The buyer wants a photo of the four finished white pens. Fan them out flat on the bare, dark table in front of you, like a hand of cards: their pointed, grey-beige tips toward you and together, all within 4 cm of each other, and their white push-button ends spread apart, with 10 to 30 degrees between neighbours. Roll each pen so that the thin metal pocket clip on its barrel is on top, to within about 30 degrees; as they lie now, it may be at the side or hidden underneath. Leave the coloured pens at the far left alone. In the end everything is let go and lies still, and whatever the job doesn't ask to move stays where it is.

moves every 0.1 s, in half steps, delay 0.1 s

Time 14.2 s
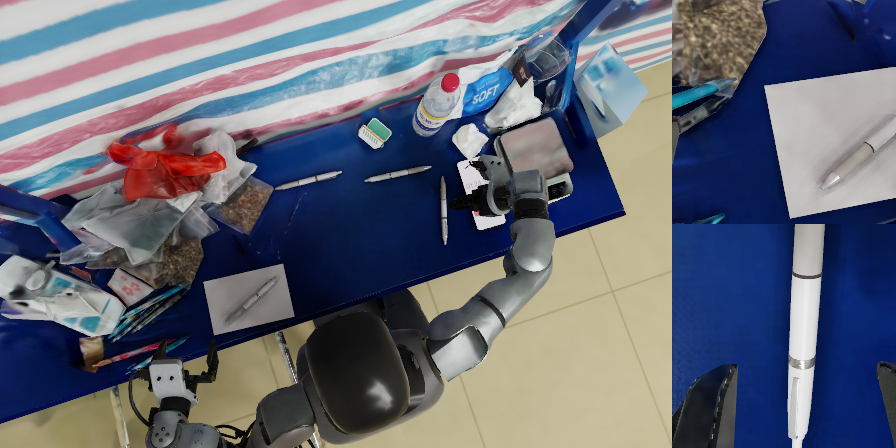C584 R562789288447585497585553501043e578727259 L431752227504559581600493501082e458751169

R507496503
R508496501
R508498501
R501504498500504500495
R493508495500504500495
R487510495502502501495
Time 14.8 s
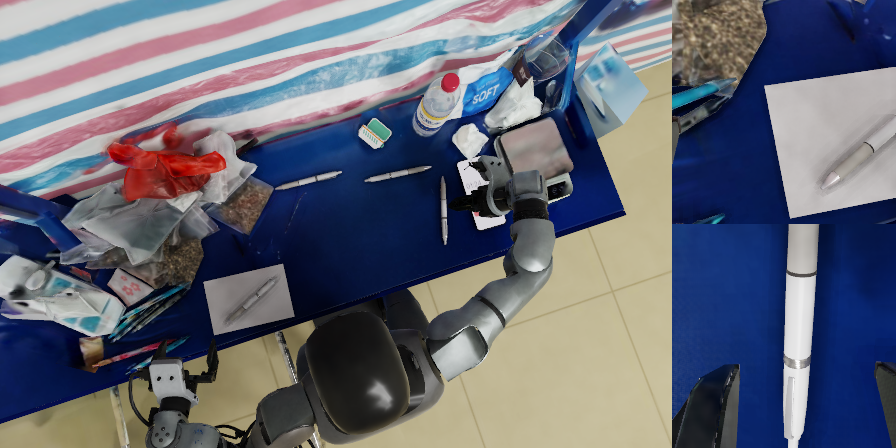C584 R562790288447585497585553501039e578727259 L431752227504559581600493501082e458751169

R482508497501502503495
R484506498501502503495
R486506499501502503495
R490506498500502500495
R492504499500504500495
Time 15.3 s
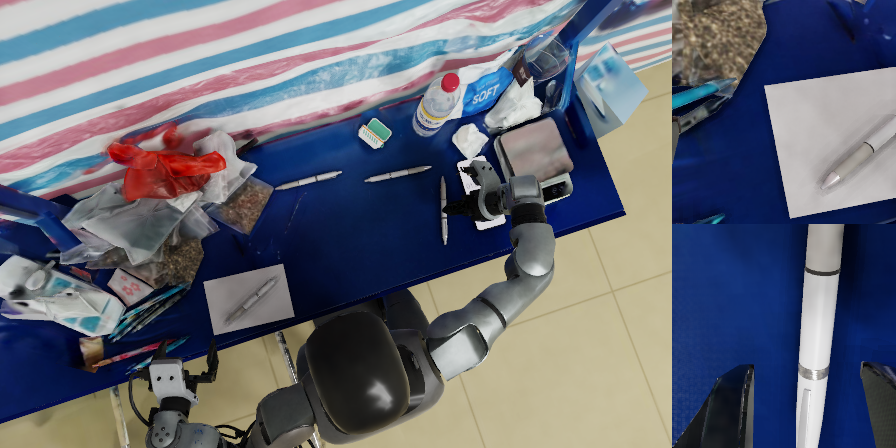C584 R558793286447585497585553502030e579729257 L431752227504559581600493501082e458751169

R497504501500504500495
R499506502501504503495
R503508503501504503495
R507508505502504501495
R510508502499504497495
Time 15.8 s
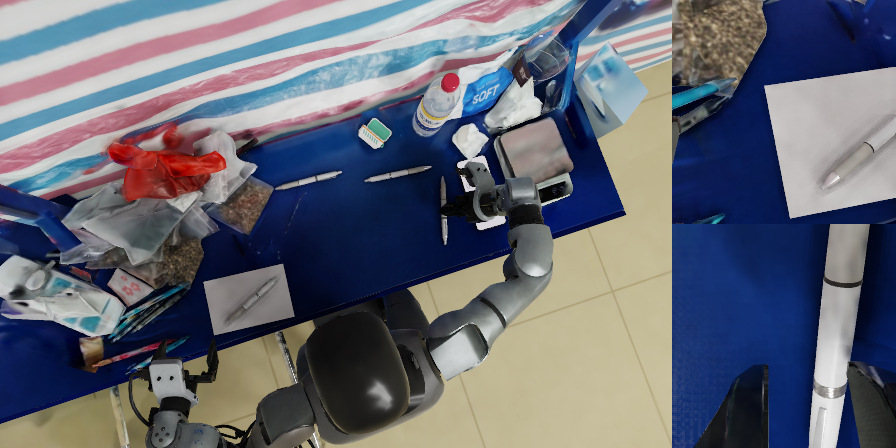C584 R556795286446584497584554502022e579730257 L431752227504559581600493501082e458751169

R507506503
R506506502
R506504502
R503502503
R501502503
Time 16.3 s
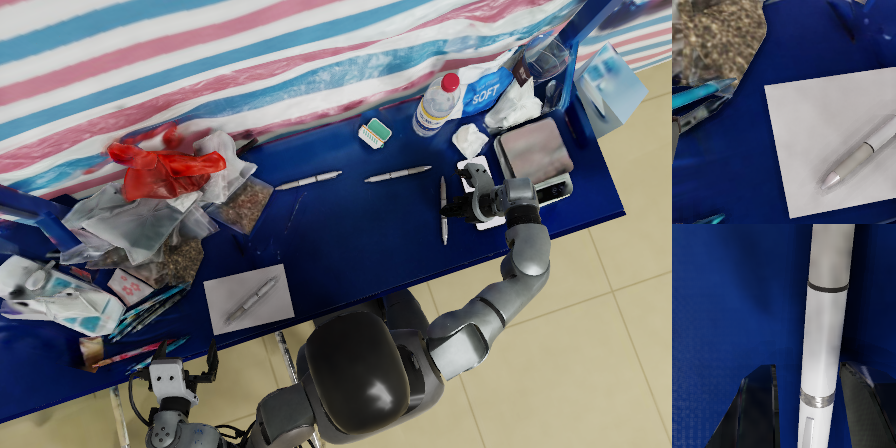C584 R556796286446584497584554502019e578731257 L431752227504559581600493501082e458751169

R499502502
R499500504
R497498503
R499500502
R497504501
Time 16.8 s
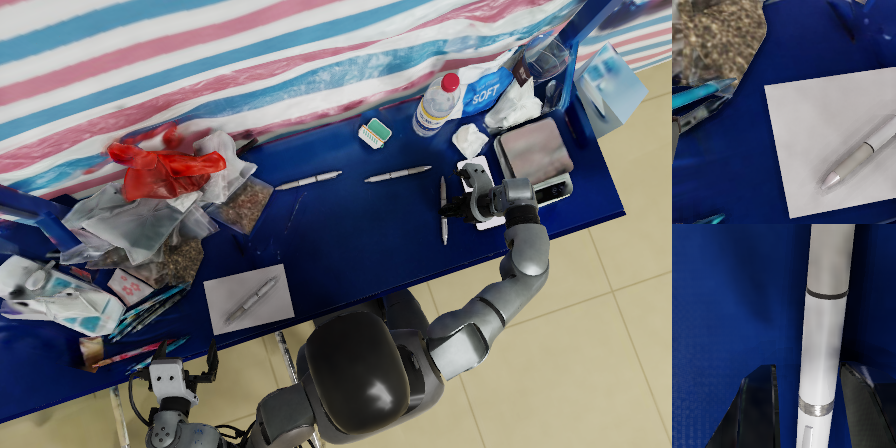C584 R556797286447585497585553502019e578731257 L431752227504559581600493501082e458751169

R499506502
R501504503
R503504499
R505504498
R505504498
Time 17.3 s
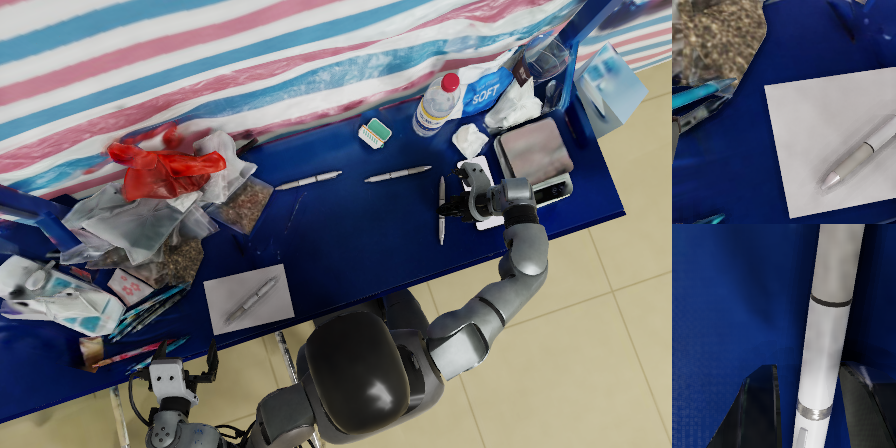C584 R555797287446584498584554502018e577732257 L431752227504559581600493501082e458751169

R505504498
R505504498
R505504498
R505504498
R505504498
R505504498
R505504498
R505504498
R505504498
R507506498498500499495
R510506497498500499495
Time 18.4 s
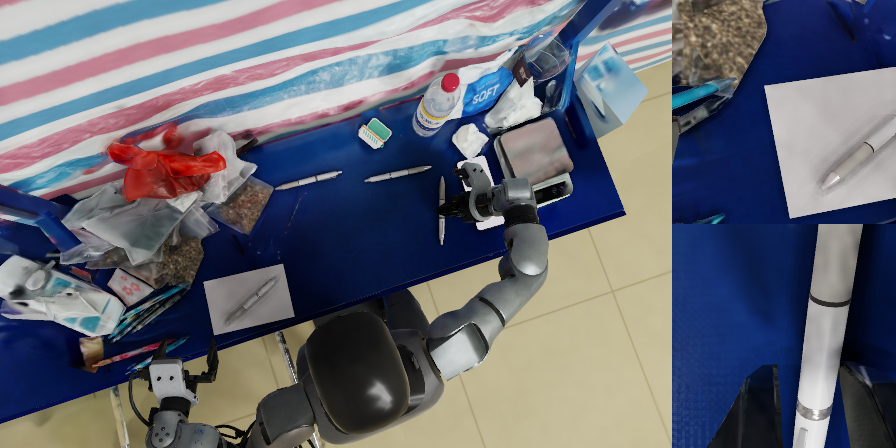C584 R555797287446584498584554501016e577732257 L431752227504559581600493501082e458751169

R512508498501500498495
R510506497501500498495
R507506498499500497495
R505504498499500497495
R508504497499500497495
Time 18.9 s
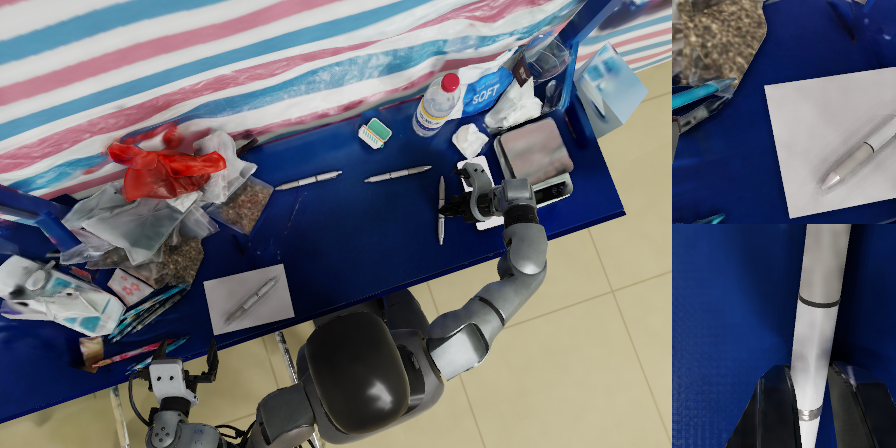C584 R555797287445583498583555501011e577732258 L431752227504559581600493501082e458751169

R505504498499500497495
R507504498499500497508
R507504498
R507504498
R505504498
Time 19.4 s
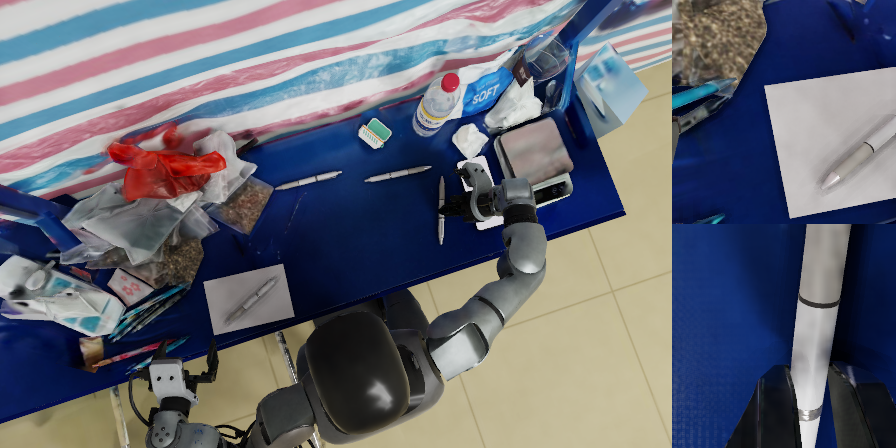C584 R555797287444583498583556501011e577732258 L431752227504559581600493501082e458751169

R508504497
R505504498
R507504498
R507504498
R507504498
R505492498
R505480498
R505478498
R492478499500486500500
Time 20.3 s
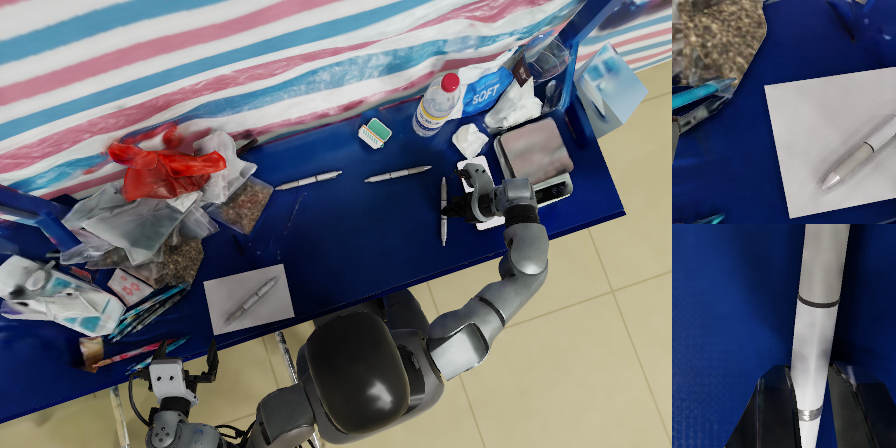C584 R557796286447585497585553501011e577731258 L431752227504559581600493501082e458751169

R481480499502470501500
R481486494501458498500
R485492490501454496500
R485494490500454496500
R483496489499454497500
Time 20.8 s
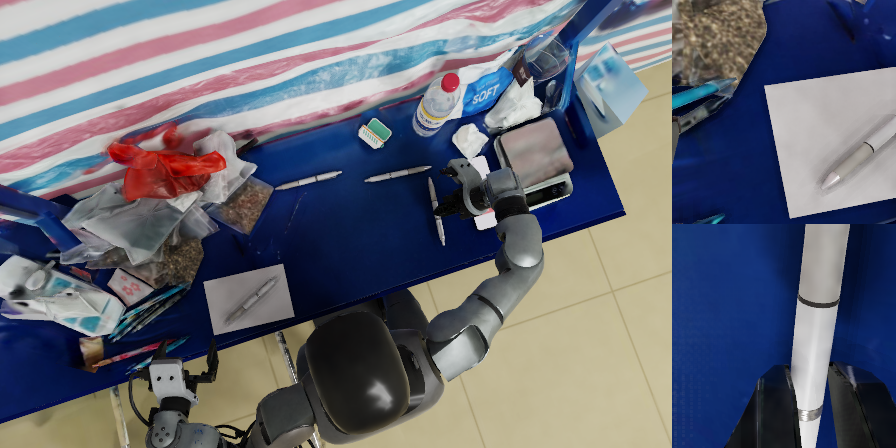C584 R551793285449585483581553526011e574730261 L431752227504559581600493501082e458751169

R482496491499454497500
R485498490501454496500
R484496492501454496500
R481496493501454498500
R483496495501454498500
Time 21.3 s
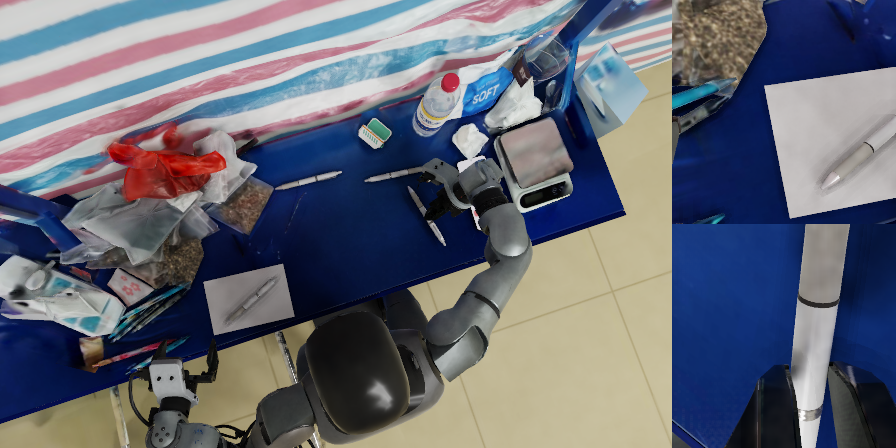C584 R547793283459585466567553552011e569729265 L431752227504559581600493501082e458751169

R483496493501454498500
R483494493503454499500
R483494493503454499500
R481496494503452499500
R479496494503452499500
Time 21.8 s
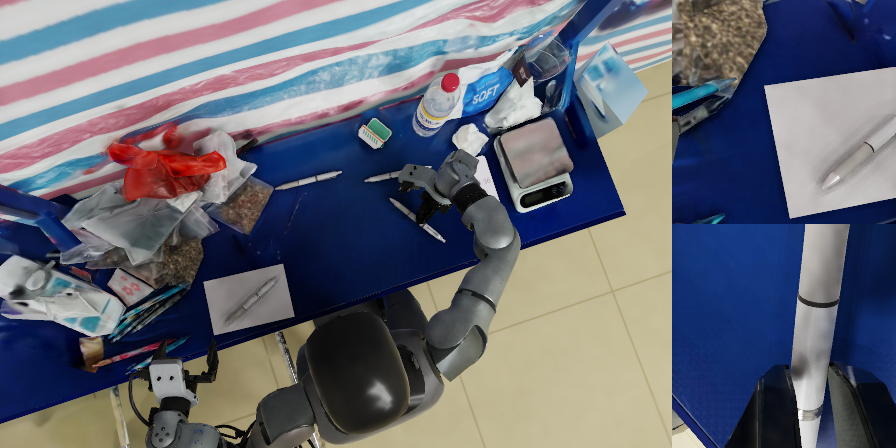C584 R543793281473585455545552572011e564729268 L431752227504559581600493501082e458751169

R481494494503454497500
R483494495503454499500
R480494496503454499500
R480494496503454499500
R479494498503454499500e468484515
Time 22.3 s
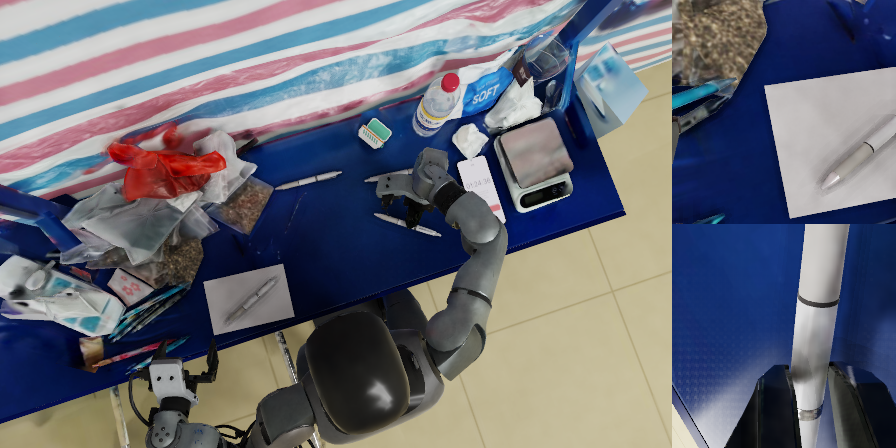C584 R538793279491586449517551584011e558729271 L431752227504559581600493501082e458751169

R479494498503452499500e466482515
R481496494502454501500
R481498493501456498500
R480496496503454499500
R479494498503454499500
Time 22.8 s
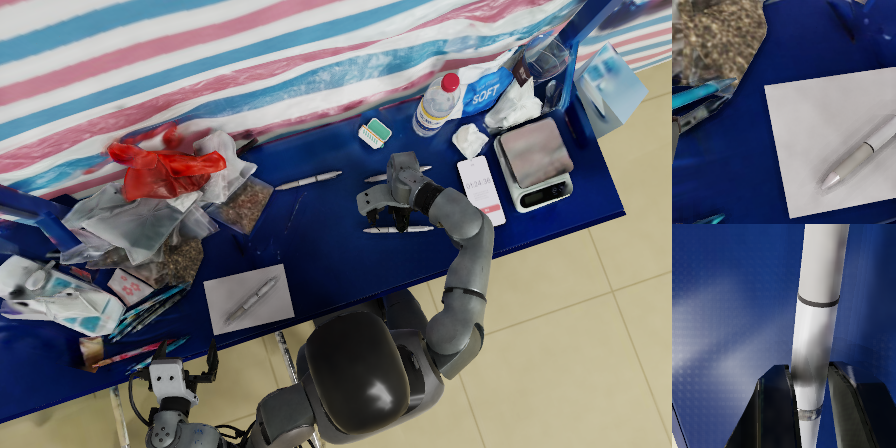C584 R534793277509586450486551585011e552727273 L431752227504559581600493501082e458751169

R481494499503454499500
R478494500504452501500e465480508
R478494500504452501500e465478508
R480496496502454501500
R481498494500456500500
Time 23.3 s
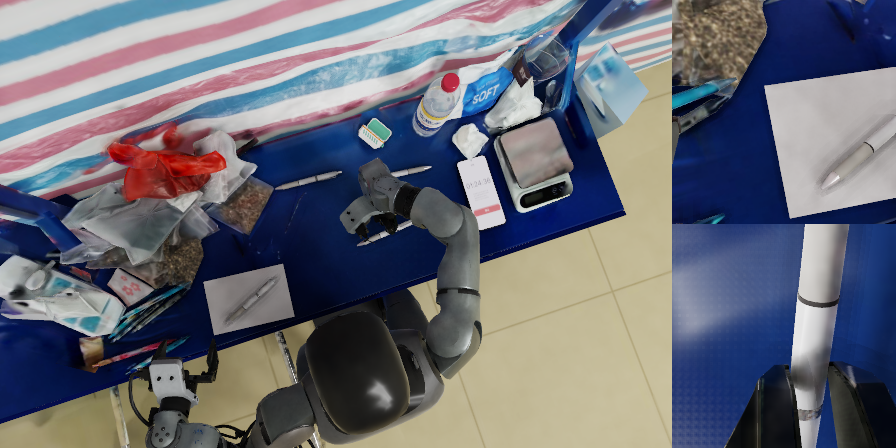C584 R529793276525586456457550575011e545725274 L431752227504559581600493501082e458751169

R478496500504454501500
R478494502504454500500
R478494500504454500500e463480500
R480494503504454500500e461478500
R480496501504454501500
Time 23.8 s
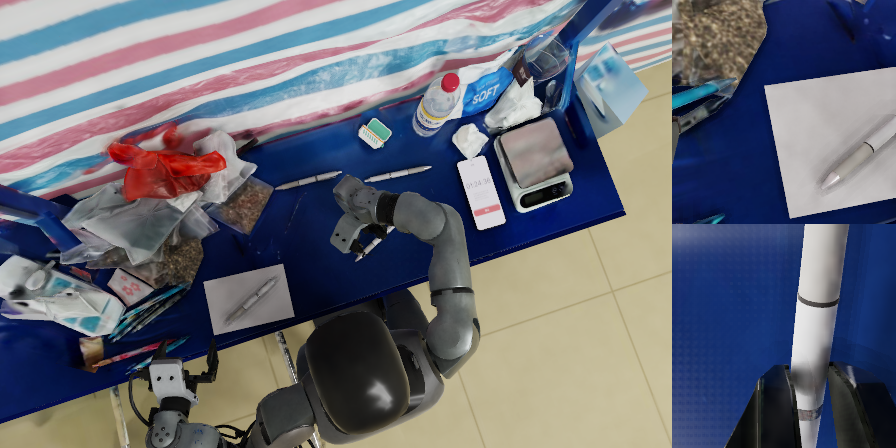C584 R524793276538587470433549556011e538725274 L431752227504559581600493501082e458751169

R482498497502456501500
R480496501502456501500
R484496507504470501500
R484496507504472501500
R484496507504472501500e470480495
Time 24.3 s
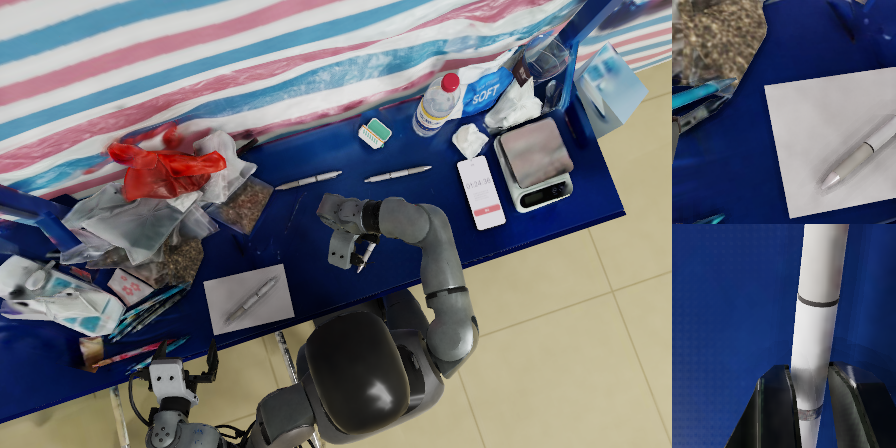C584 R521794274544587479420549535011e532723273 L431752227504559581600493501082e458751169

R483494506504468501500e466476493
R488496504503474499500
R493502502503478499500
R490500504504480501500
R490498509504482501500
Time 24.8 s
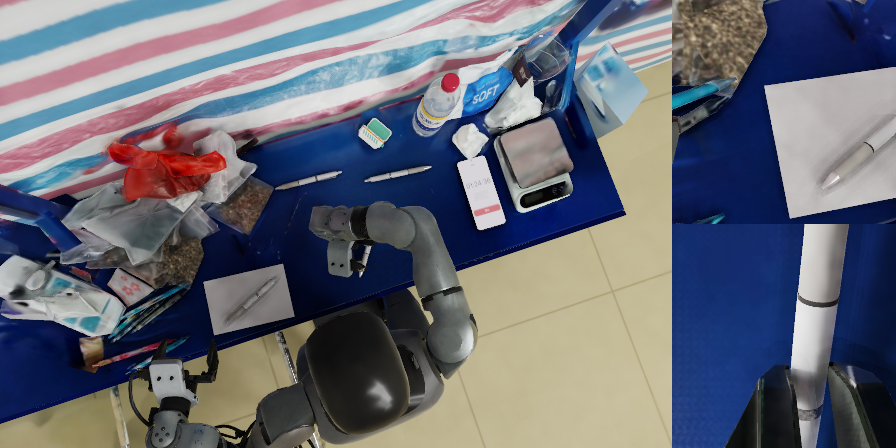C584 R518795273546588488414548517011e528721272 L431752227504559581600493501082e458751169

R488496508504484501500
R490498509504488500500e481490494
R493500512506494500500e483490493
R497502512
R500502511
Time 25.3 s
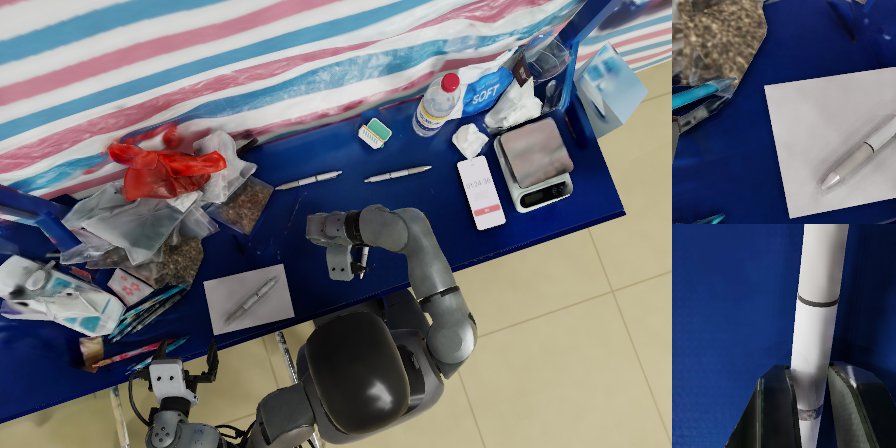C584 R517796273547588493413547510011e525721271 L431752227504559581600493501082e458751169

R496500509
R496502509
R497504507
R499504508
R499506508
